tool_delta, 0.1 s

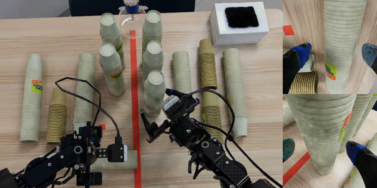R 33 700 207, -58 36 73, 78 0 63, 77. L -124 773 65, 9 100 3, 3 2 -100, 77. Camera 818, 0 95 31, 100 0 0

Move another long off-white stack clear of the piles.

R500500483500500501501 L504506520498500500498
